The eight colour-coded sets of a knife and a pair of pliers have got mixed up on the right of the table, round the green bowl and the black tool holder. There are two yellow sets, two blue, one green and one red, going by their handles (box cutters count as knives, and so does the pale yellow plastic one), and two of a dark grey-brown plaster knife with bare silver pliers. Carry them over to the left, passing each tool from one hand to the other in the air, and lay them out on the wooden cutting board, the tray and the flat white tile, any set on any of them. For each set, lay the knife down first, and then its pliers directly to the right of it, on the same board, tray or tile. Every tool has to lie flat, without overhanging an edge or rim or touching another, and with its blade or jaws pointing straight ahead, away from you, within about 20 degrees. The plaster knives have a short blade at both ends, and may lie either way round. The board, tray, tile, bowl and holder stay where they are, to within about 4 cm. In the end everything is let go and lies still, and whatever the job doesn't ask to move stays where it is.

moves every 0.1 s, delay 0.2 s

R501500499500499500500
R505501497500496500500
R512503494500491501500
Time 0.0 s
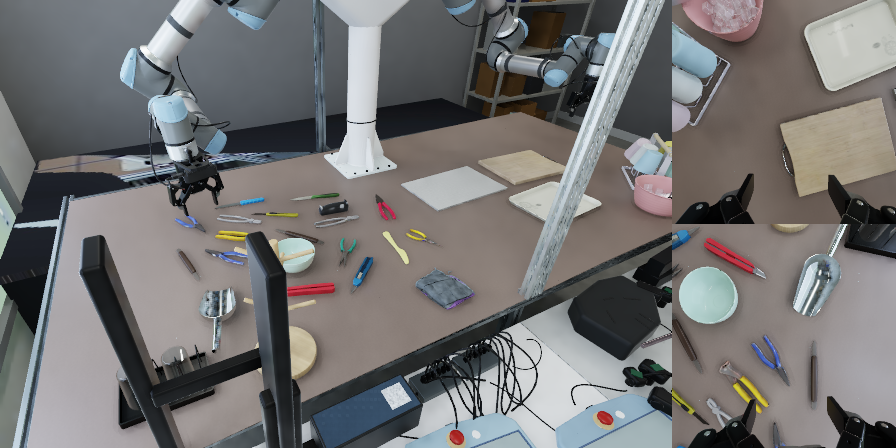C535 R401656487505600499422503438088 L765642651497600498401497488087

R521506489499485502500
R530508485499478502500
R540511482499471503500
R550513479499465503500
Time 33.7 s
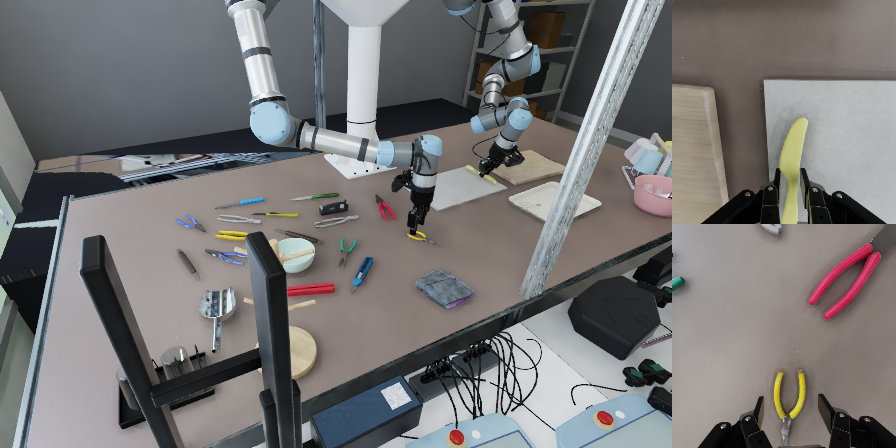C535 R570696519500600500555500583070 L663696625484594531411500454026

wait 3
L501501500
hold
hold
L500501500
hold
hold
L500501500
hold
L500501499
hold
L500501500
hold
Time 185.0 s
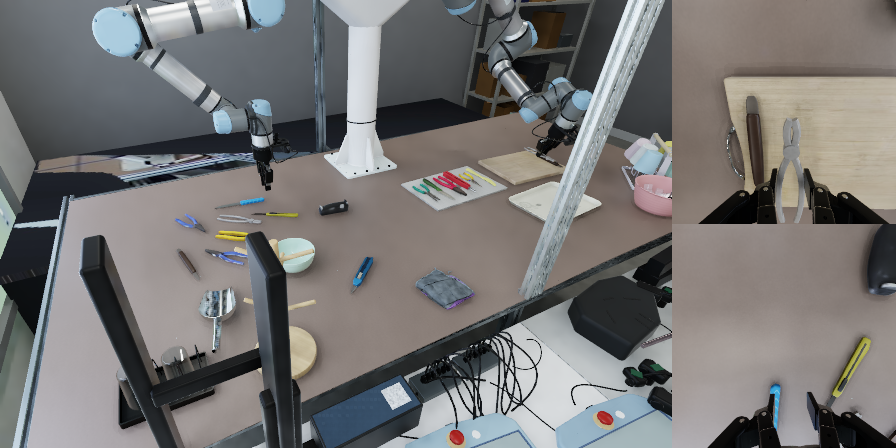C535 R430685578499600499541500409044 L741689662487594532407500463035

R484506501500504500500
R492503500
R496502500
R498501500
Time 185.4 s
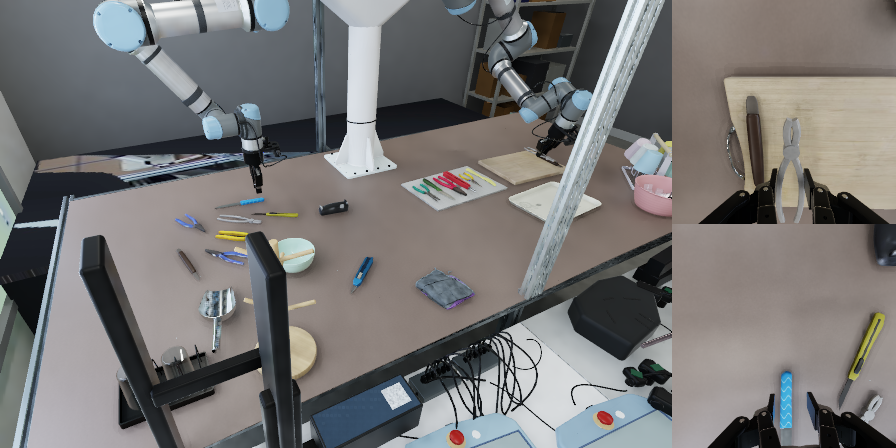C535 R423688579500600500535500406044 L741689662487594532407500463035

hold
hold
hold
R497506499 L500502500
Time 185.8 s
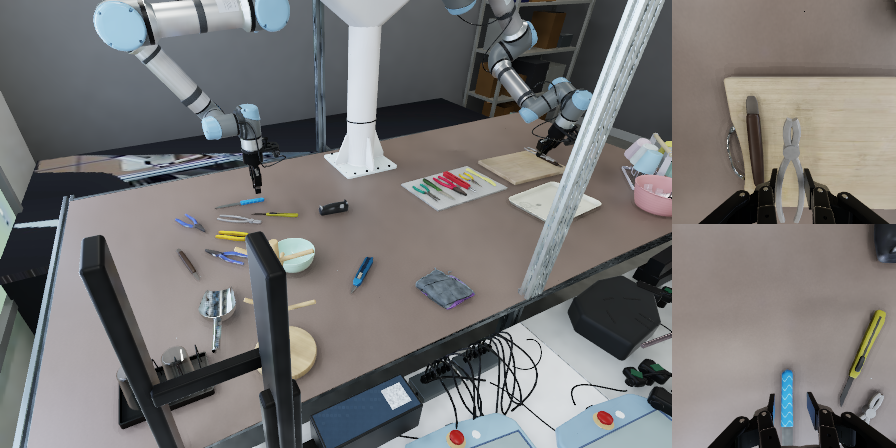C535 R422689579500600500534500406044 L741689662487594532407500463035

R494512499 L500504500
R492517499500501500500 L499506500
R493520500 L499508501
R494519500 L499508500
R496521500 L499512500500501500490
R498522501 L499515500
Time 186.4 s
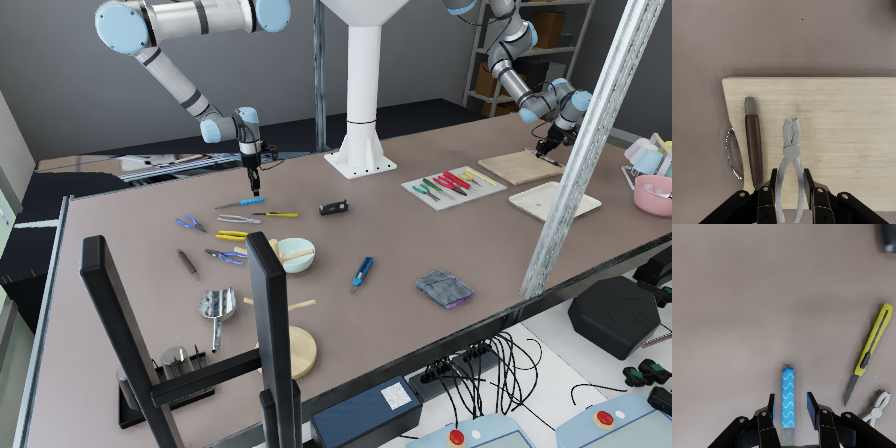C535 R420692578499600500534500406044 L741690662487594532407500463035

R499520501 L499515500
R501518501 L500515501
R501514501 L500512501
R502511501 L500510501
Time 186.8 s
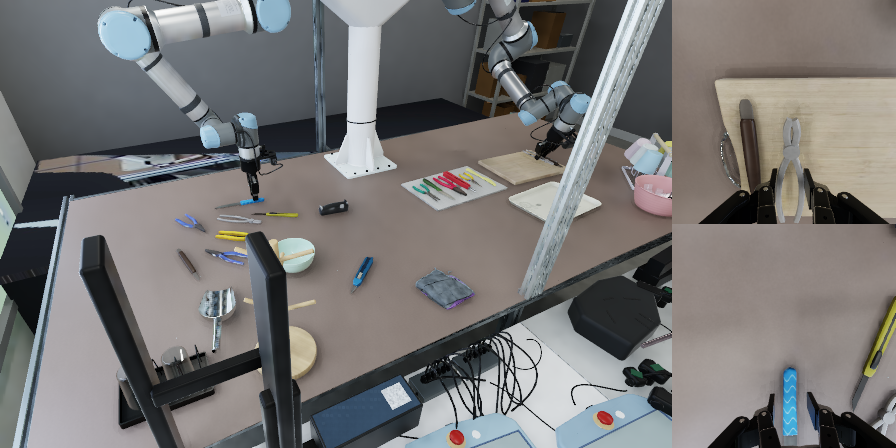C535 R419697578500600500533500406044 L740693662488594532407500464035

R502507501500500499460 L500507500500500500514
R502504501500500499460 L500504500500500500510
R502502501500500499460 L500503500500500500510
R502501501 L501502500500500500510
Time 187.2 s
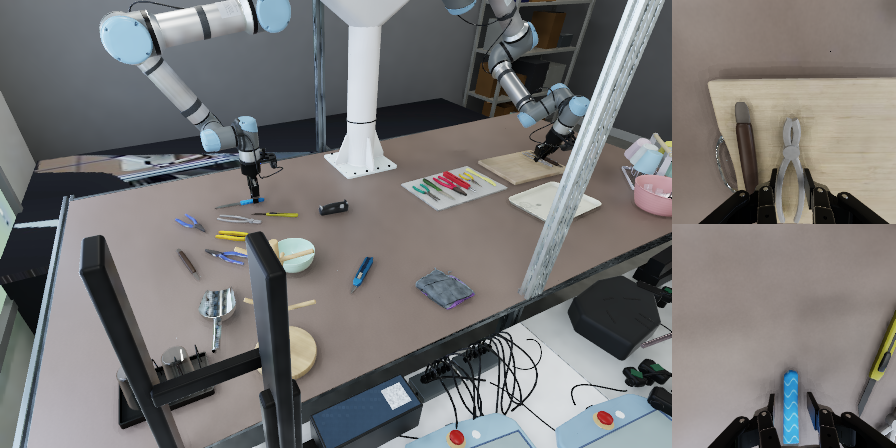C535 R419700578500600500533500406044 L740695662488594532407500464035

R502501501501500500473 L501501501500500500510
R501501501501500500482
R501498501501500500482 L500498501
R501495501500500500482 L500495501
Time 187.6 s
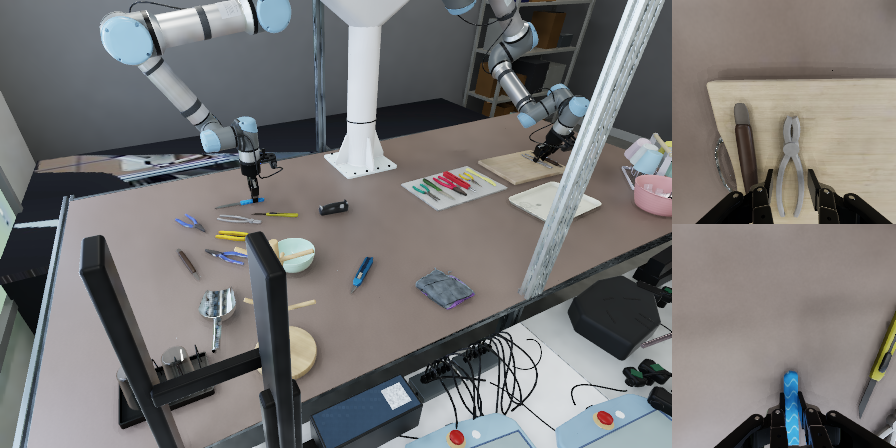C535 R419700578500600500533500406019 L740696662488594532407500464045

R501484501 L500484501
R501473500 L500473500
R506459500 L496459498
R511449501 L491449496
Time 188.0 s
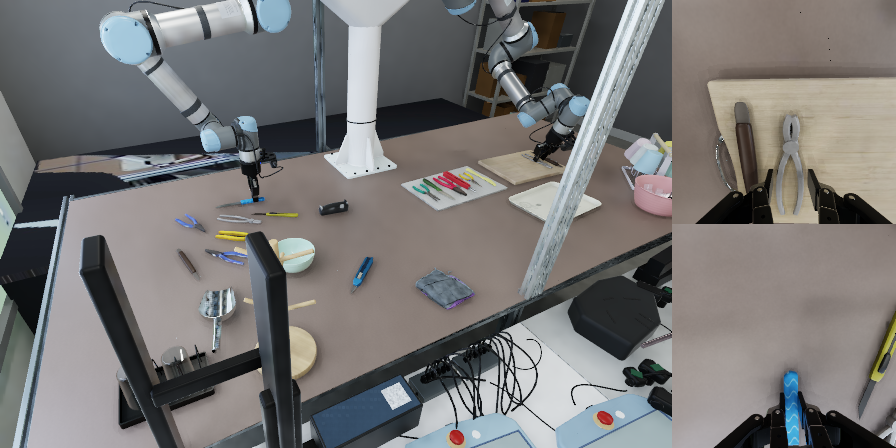C535 R419699579500600500533500406019 L740694662488594532407500464045

R511457501 L491457496
R509469501 L493469497
R505481501 L496482499
R502490500 L498491500
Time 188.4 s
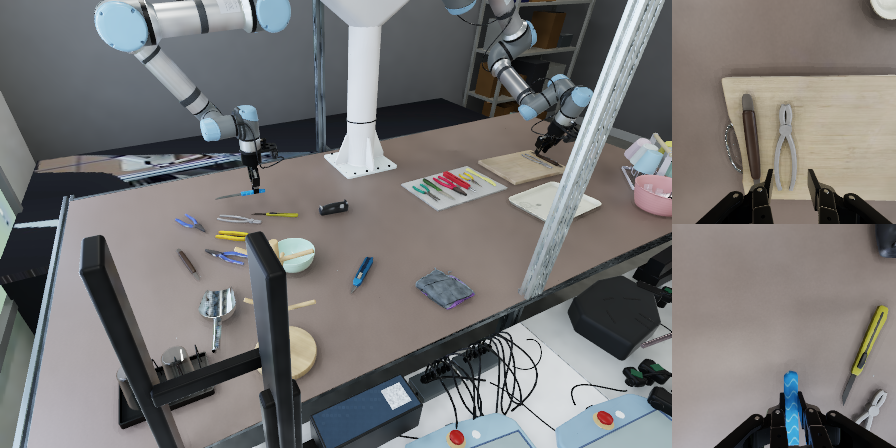C535 R421689579500600500533500406019 L738684661488594532407500464045

R501495500 L500495501
R500497500 L500498501
hold
hold
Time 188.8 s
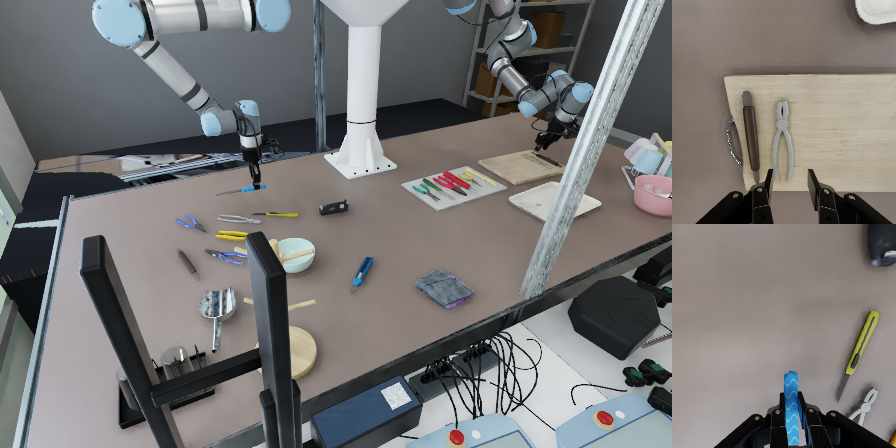C535 R422685579500600500533500406019 L737681661488594532407500464045

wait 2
R503500500
R511500503500496500490
R524500507500491500490
R540498512500485500490
R554495515500478500490
R567490516500473500490
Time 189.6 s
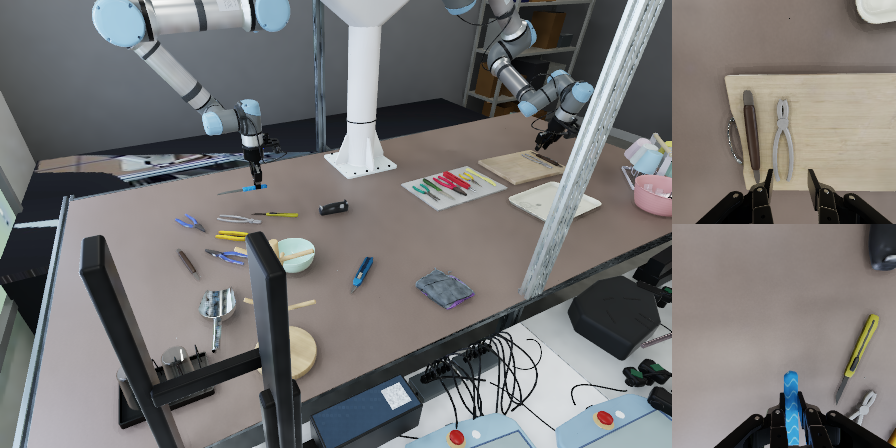C535 R424685579500600500536500407019 L738681661488594532407500464045

R576483516500469500490
R581475515500466500490
R582466513501464500490
R580459510501464500490
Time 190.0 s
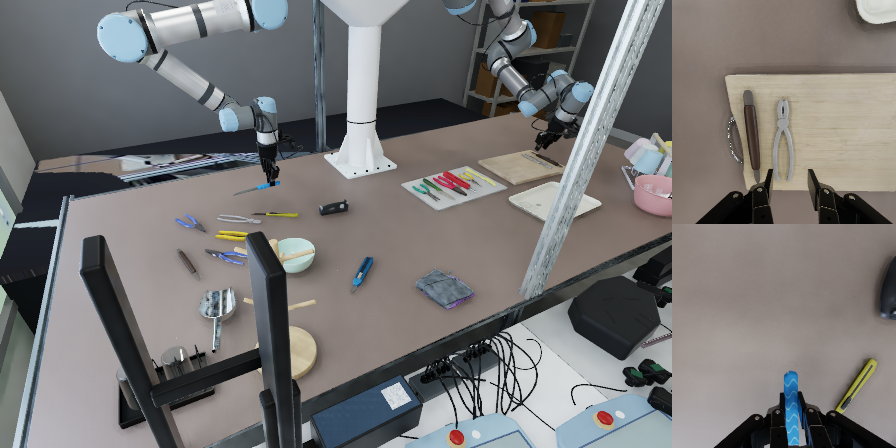C535 R439683583500600499555500416019 L738681661488594532407500464045

R574454507501464500490
R566453505501467500490
R555454503500470499490
R544460501500475499490
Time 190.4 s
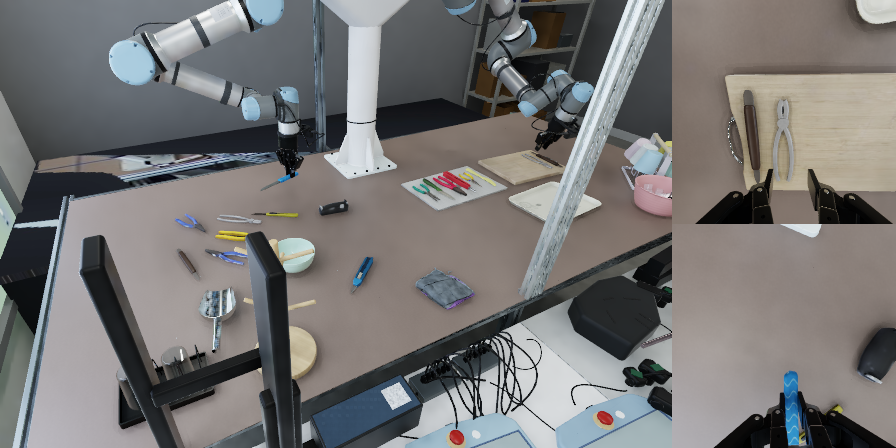C535 R458675585499600500577500436019 L738681661488594532407500464045

R531469500500482499490
R520479500500488500490
R512487500500493500490
R507493500500497500490
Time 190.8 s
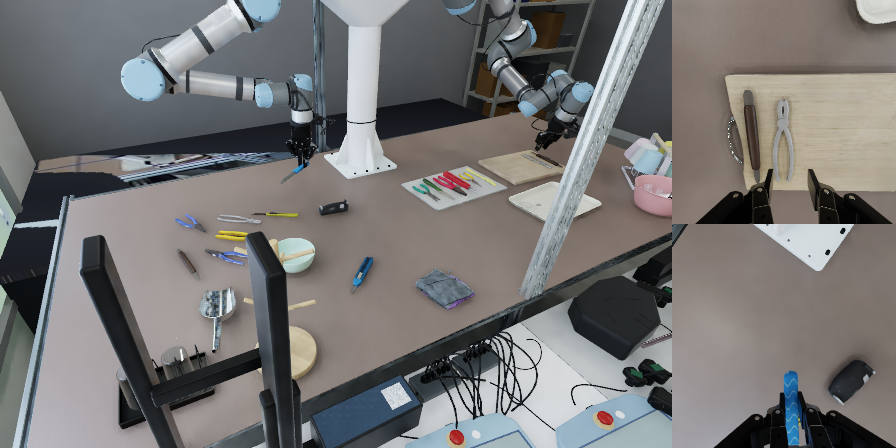C535 R469665586500600500589500454019 L738681661488594532407500464045

R504497500
R503498500
R502499500
hold
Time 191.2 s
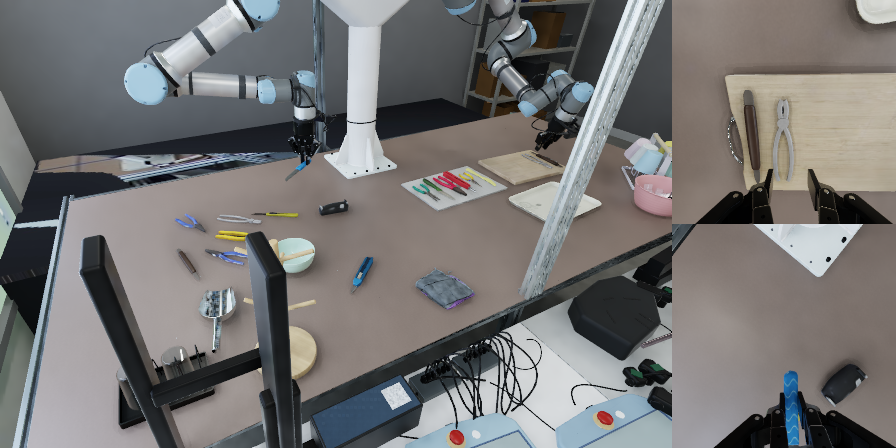C535 R471663586500600500591500458019 L738681661488594532407500464045

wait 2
R503500500500499499490
R507503501500496499490
R514506501500492499490
R523510502500487500490
R531514502500482500490
R541517503500478500490
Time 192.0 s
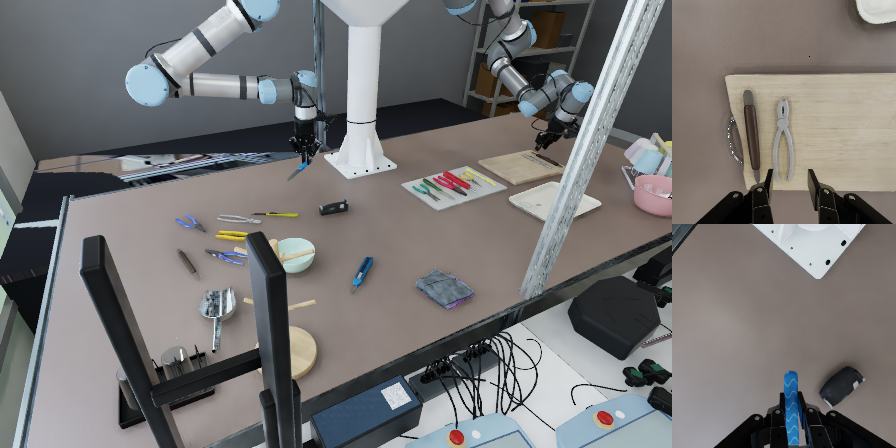C535 R472663586500600500592500461019 L738681661488594532407500464045

R551518504500473500490
R561517506500469500490
R571515507500465500490
R579511508500462500490
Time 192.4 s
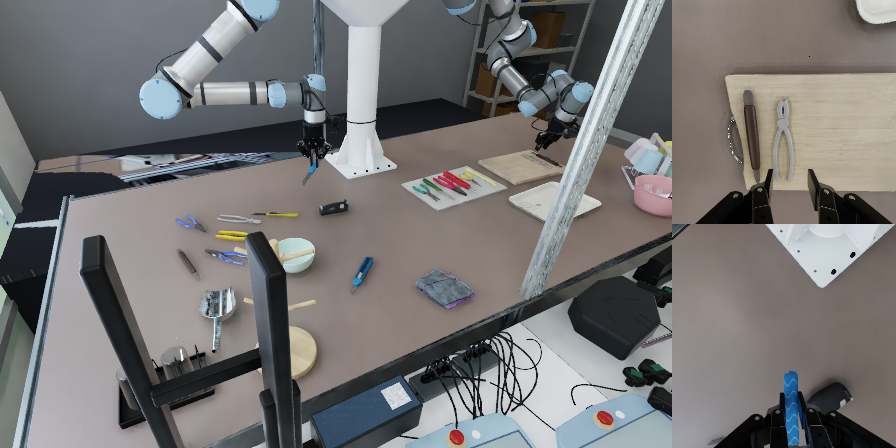C535 R481667587500600500597500477019 L738681661488594532407500464045

R586506510500460500490
R592500511500458500490
R596493513500457500490
R599485514500457500490
